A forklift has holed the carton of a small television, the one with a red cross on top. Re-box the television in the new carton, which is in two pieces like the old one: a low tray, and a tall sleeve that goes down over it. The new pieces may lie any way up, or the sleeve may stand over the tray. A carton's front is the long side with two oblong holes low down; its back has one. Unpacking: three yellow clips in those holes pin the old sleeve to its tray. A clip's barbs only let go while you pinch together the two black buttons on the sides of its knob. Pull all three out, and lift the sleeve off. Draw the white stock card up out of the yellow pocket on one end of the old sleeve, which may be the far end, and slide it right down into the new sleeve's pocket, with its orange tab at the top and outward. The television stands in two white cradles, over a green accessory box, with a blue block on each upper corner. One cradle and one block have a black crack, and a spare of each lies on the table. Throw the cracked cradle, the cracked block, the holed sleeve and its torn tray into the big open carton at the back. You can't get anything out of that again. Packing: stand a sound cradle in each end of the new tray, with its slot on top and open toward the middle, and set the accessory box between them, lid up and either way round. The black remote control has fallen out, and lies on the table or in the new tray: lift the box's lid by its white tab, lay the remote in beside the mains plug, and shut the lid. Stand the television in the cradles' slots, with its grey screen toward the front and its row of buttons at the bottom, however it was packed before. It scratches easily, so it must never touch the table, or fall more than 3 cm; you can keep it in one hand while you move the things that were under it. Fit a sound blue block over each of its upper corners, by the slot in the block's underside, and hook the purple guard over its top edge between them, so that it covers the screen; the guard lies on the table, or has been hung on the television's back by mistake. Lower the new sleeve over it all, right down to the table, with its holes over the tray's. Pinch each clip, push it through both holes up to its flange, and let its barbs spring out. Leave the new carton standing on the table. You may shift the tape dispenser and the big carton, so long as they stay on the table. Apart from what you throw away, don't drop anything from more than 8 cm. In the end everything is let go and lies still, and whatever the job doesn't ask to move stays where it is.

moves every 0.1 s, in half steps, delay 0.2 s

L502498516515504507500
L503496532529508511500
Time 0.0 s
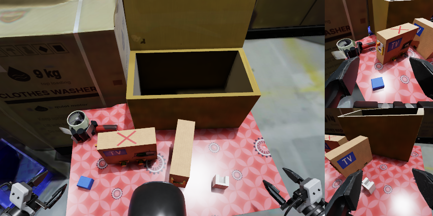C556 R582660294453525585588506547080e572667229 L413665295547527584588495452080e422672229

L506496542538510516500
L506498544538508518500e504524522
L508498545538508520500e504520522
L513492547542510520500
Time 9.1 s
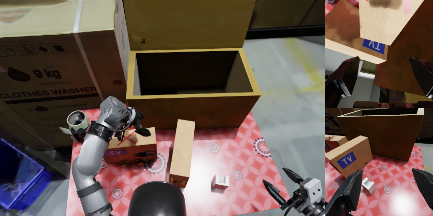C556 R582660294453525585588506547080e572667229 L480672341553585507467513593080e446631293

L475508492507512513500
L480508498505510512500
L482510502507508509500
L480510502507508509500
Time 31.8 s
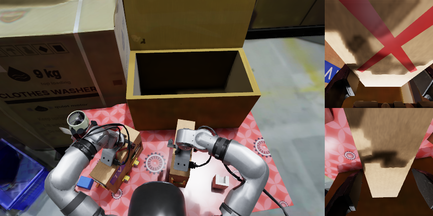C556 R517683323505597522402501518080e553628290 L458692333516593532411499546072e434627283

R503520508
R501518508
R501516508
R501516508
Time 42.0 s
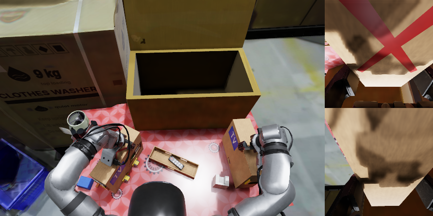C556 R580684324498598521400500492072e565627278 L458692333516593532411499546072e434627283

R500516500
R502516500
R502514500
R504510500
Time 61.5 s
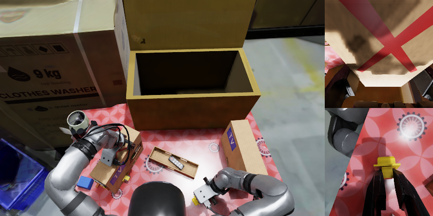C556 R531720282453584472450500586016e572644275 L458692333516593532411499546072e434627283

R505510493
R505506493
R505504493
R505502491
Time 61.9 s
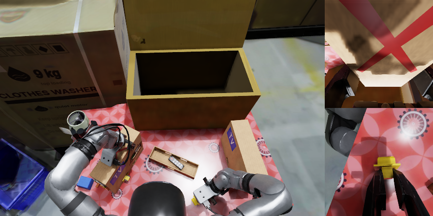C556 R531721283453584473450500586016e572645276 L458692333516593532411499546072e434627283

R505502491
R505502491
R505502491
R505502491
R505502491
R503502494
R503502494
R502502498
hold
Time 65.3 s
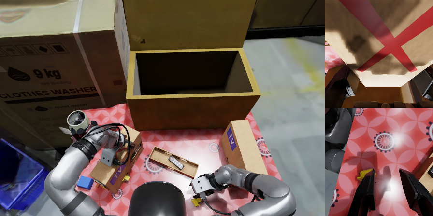C556 R522713289436575483469495595038e573644275 L458692333516593532411499546072e434627283

R438502520502524518500
R436496522504524518500
R428500519500528522500
R435502512498524520500
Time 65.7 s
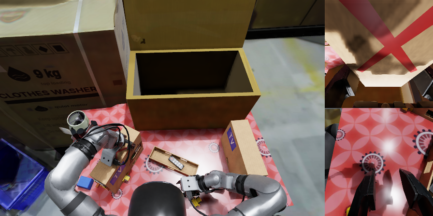C556 R509715292425566495487493599038e571651278 L458692333516593532411499546072e434627283

R437502518500526518500
R430502519500530518500
R437500510498524518500
R437500514498528516500e478552506
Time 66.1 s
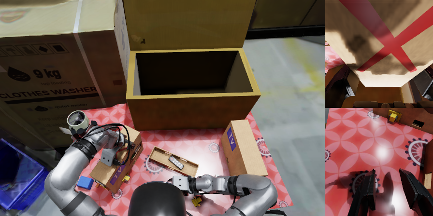C556 R497716294418557507503492600038e568657282 L458692333516593532411499546072e434627283

R429500517500530518500
R435496516500526516500
R438494522502526516500
R434498521500528516500
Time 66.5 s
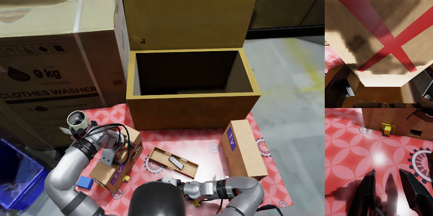C556 R485717296415549519519495598038e563667284 L458692333516593532411499546072e434627283

R431498515500526516500
R446500521501524510500
R456498518501520508500
R461498514499516508500e469534491
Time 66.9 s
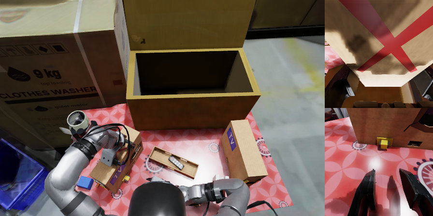C556 R474717298415542532534497594038e555675285 L458692333516593532411499546072e434627283

R467498511499512506500e475530488
R471496513501510506500
R475492510503506506500
R478492506503506506500
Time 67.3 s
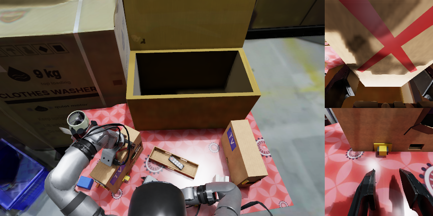C556 R468719300417540539542500591038e550681283 L458692333516593532411499546072e434627283

R478492504501506506500
R478492504501504506500
R478492504501504506500
R482492502501504506500
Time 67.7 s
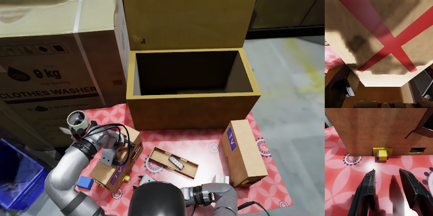C556 R465719302418539542545500589038e547683283 L458692333516593532411499546072e434627283

R486490499
R492490501
R492488499
R490488499
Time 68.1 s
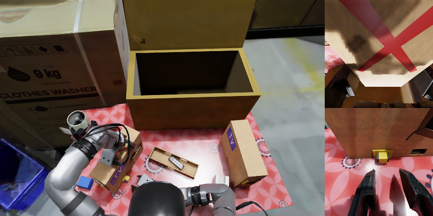C556 R464719302419539543547500588038e546684283 L458692333516593532411499546072e434627283

R490488497
R492490497
R492488497
R490488497
R490488497
R490488497
R490488497
R490488497
R494490499
R496494498
R496496498
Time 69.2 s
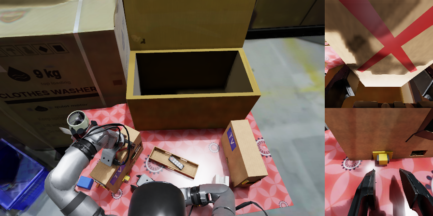C556 R463719302418538544547500588038e545684283 L458692333516593532411499546072e434627283

R498496498
R498496498
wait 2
R484502504
R473506507
R473508511
R481510514
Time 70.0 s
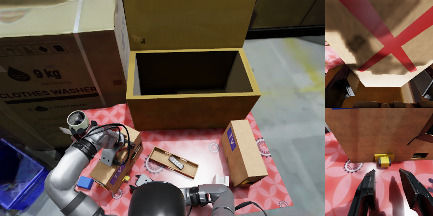C556 R460718302418536543547501588038e543685283 L458692333516593532411499546072e434627283

R485510515
R487510513
R487508511
R487504511
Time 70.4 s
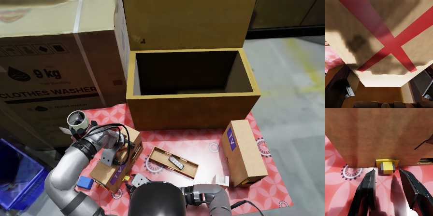C556 R457720304418537544547500588038e540686283 L458692333516593532411499546072e434627283

R489502509
R491504509
R493502507
R495500507
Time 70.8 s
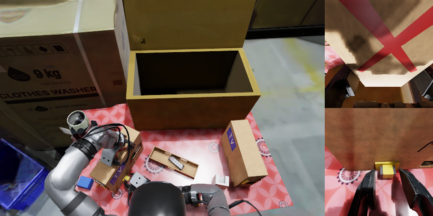C556 R455721305418537544547500588038e538686283 L458692333516593532411499546072e434627283

R496500504500500502462
R496498502500500502462
R498498502500500500477
R498498500500500500486
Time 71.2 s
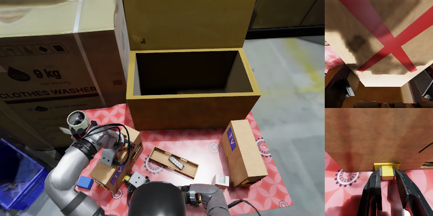C556 R455721306418537544547500588019e537686283 L458692333516593532411499546072e434627283

R498498500500500500486
R498498500500498500486
hold
hold
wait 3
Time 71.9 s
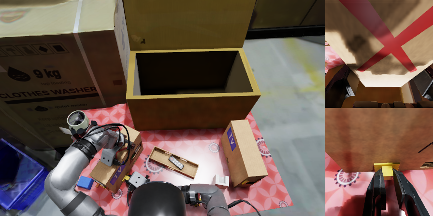C556 R455721306418537544547500588015e537686283 L458692333516593532411499546072e434627283

hold
hold
R521498488
R544498476
R545482471
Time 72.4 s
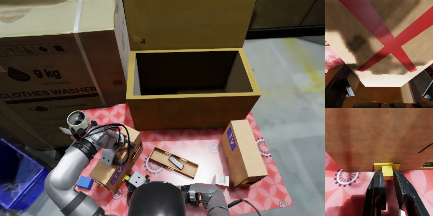C556 R455721306418537543546499589015e538686283 L458692333516593532411499546072e434627283

R534468481500498502490
R540472476498494502490
R558488476496492502490
R574494475496492502490
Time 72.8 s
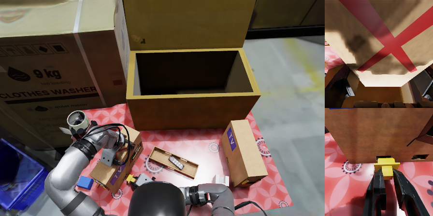C556 R462717303417536543546500589015e546684283 L458692333516593532411499546072e434627283

R574492471496490502490
R554490473498490504490e555484468
R553490471498490502490e553482463
R564490474500492502490
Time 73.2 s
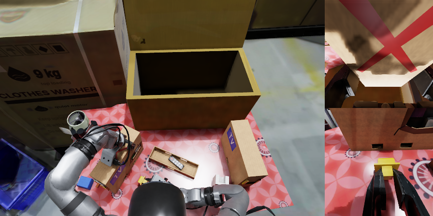C556 R476716300416537539543502590016e557678280 L458692333516593532411499546072e434627283

R566488479500492500490
R562486474498490502490
R567488469498490500490
R571492467496492500490
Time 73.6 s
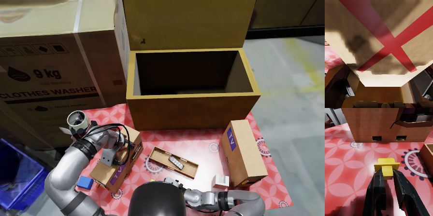C556 R487714297414537535539502592016e567673274 L458692333516593532411499546072e434627283

R571490467496492500490
R575490467496494498490
R577492466496494498490e527454451
R577494466496494496490e522456454
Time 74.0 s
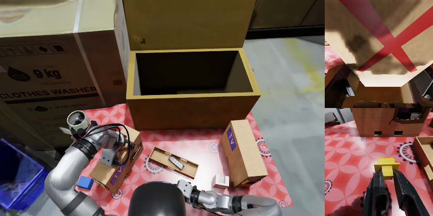C556 R500712293413537531535503594016e574665268 L458692333516593532411499546072e434627283

R580492472499494494490
R582490476501494494490
R584496474497494492490
R588500475497496490490
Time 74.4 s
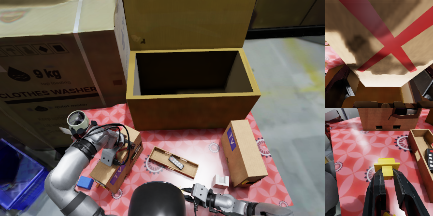C556 R515709288412539528531503595016e578656261 L458692333516593532411499546072e434627283

R590504477495498488490
R592510479495498486490
R597514483494498482490
R599518482494500478490
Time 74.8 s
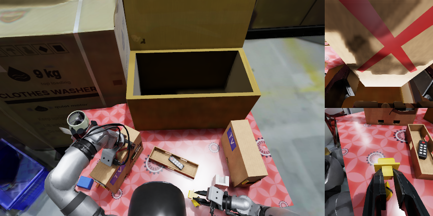C556 R526708285412542524527502596016e578651258 L458692333516593532411499546072e434627283

R601522484493502473490
R601524484491502467490
R595524485491502467490
R567518485492504477490
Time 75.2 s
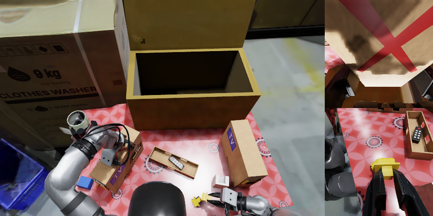C556 R540710283416550521524500597016e578649257 L458692333516593532411499546072e434627283

R555522489492506479490
R553526489492506479490
R557530488490506477490
R551528487490504479490
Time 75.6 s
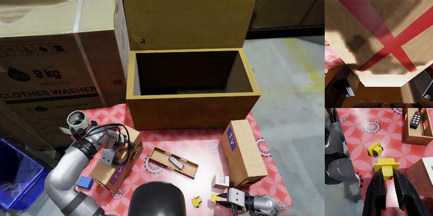C556 R548713283422559520524499597016e578648257 L458692333516593532411499546072e434627283

R537528486490504485490
R529528487493504489490
R525526486495504490490
R525524486495504490490
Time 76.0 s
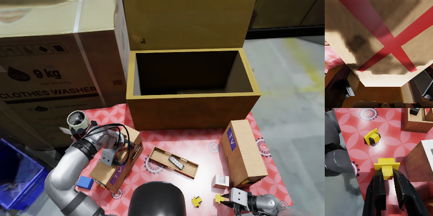C556 R552716283426565519525499597016e578649257 L458692333516593532411499546072e434627283

R523524484493502491490
R521524486493502493490
R523520484493502493490e501510488
R523514486495504490490e503504486
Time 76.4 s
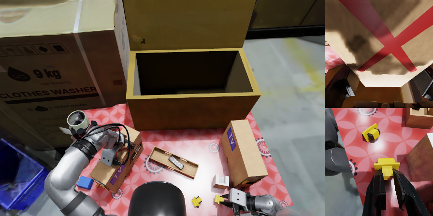C556 R552719283427565519525499597016e579652257 L458692333516593532411499546072e434627283

R523508492497504490490
R520504496497502492490
R521506490495502492490
R521508486495502492490
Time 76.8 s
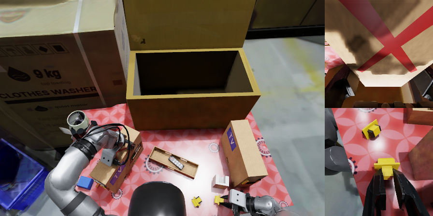C556 R553721283427565519525500597016e579653256 L458692333516593532411499546072e434627283

R521508488495502492490
R521508486495502492490
R519508486495504492490
R519506486495504492490
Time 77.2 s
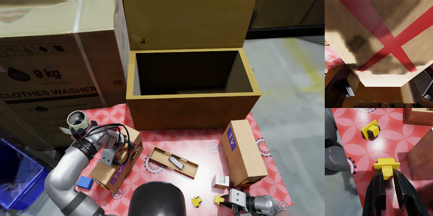C556 R553721283427566519525499597016e579653256 L458692333516593532411499546072e434627283

R519506486493502493490
R523508486493502493490
R523508486493502493490
R521506488495504492490
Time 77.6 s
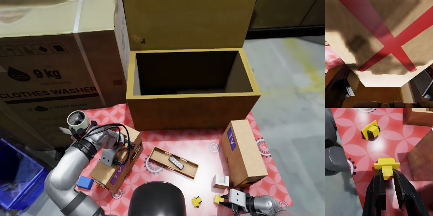C556 R552721283427565519525500597016e579653256 L458692333516593532411499546072e434627283

R519504490495504492490
R519506490495504492490
R523506488495504492490
R523506488495504492490
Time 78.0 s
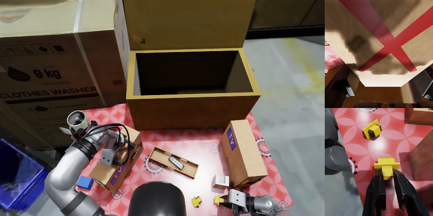C556 R552721283427566518524500597016e579654256 L458692333516593532411499546072e434627283

R521504488495504492490
R523506488495504492490
R523506488495504492490
R523506488495504492490
R521506488495504492490
R521506488495504492490
R521506488495504492490
R521506488495504492490
R521506488495504492524
R523506486495502492524
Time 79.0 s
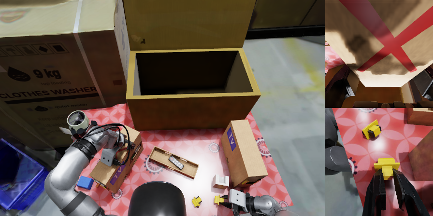C556 R553721283427566518524500597016e579653256 L458692333516593532411499546072e434627283

R523506486495502492518
R521506486495504492500
R521508488495504492500
R521508486493504493500
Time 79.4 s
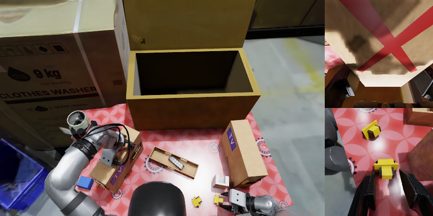C556 R553721283427565519524499597038e579653256 L458692333516593532411499546072e434627283

R523508486493502493500
R521506486493504493500
R521506488495504492500
R521506490495504492500
R523506490495504492500
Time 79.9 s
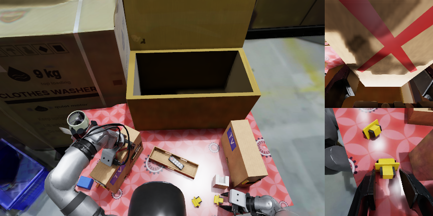C556 R553721283427565518524500597038e579654256 L458692333516593532411499546072e434627283

R521506488495504492500
R521506490495504492500
R521506490495504492500
R521506488495504492500
R521506490495504492500
R521506488495504492500
R521506488495504492500
R521506488495504492500
R521506488495504492500
R523506488495504492500
R517506490495502494500
R517506490495502494500
R515504490495502494500
